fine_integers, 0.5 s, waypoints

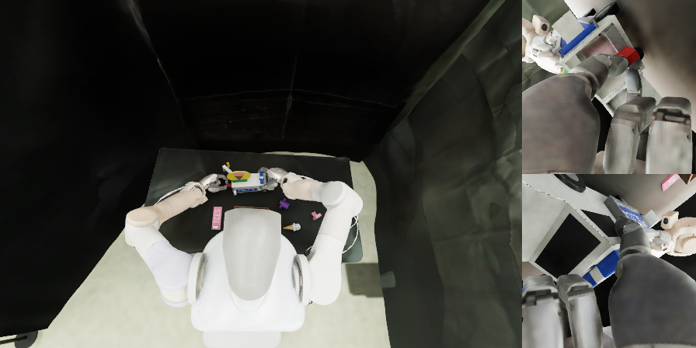R 499 -46 79, -5 58 -81, -100 -10 -1, 73, tips -57 -57 202, -56 -147 200, -22 -78 98, -3 -80 91, 16 -86 80. L 489 149 50, 0 -82 -58, 98 12 -17, 5, tips -38 89 190, -38 101 190, -25 78 97, -3 80 94, 15 86 83. Camera -11 -22 1219, 44 -1 -90, 1 -100 2
49913,-4622,7919,-19642,17788,6204,7281,-5704,-5680,20156,-5605,-14698,20026,-2182,-7839,9750,-255,-7963,9076,1564,-8572,8045,48908,14884,5017,14915,18394,-9537,502,-3777,8897,18982,-3769,10121,18961,-2464,7849,9748,-279,8002,9353,1499,8555,8292

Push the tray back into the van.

49857,-4548,7935,-19517,17812,6188,5377,-5704,-5661,20156,-5553,-14588,20043,-2183,-7840,9750,-256,-7965,9074,1564,-8572,8045,49056,13408,5004,14936,18364,-9564,569,-3778,8896,18983,-3769,10121,18961,-2463,7848,9750,-284,8009,9344,1499,8556,8291
